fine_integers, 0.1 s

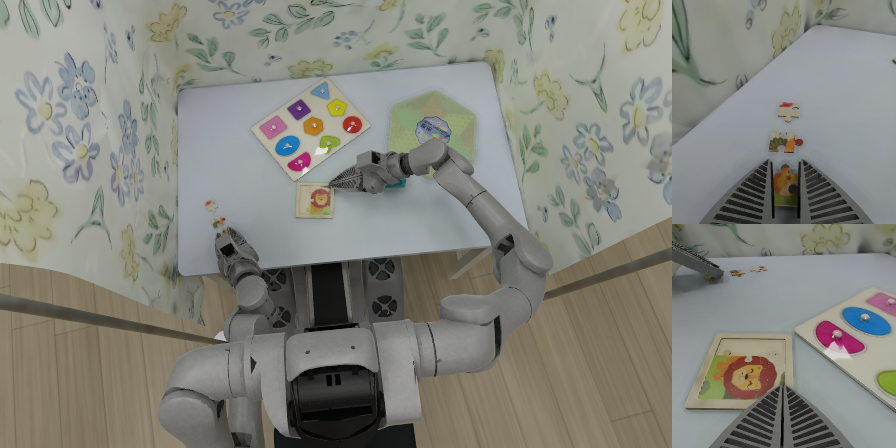R 495 -44 20, 10 78 -61, 99 -12 0, 0. L 375 277 20, 70 35 -62, 45 -90 0, 24. Camera -11 -11 1272, 29 -2 -96, -10 -99 -1
49460,-4387,2017,-17954,-15857,-8786,0,37546,27685,1974,-25915,-6112,-12588,2391

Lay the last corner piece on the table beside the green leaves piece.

49360,-4493,1715,-18041,-15841,-8709,0,37456,27718,1880,-25922,-6063,-12565,1992
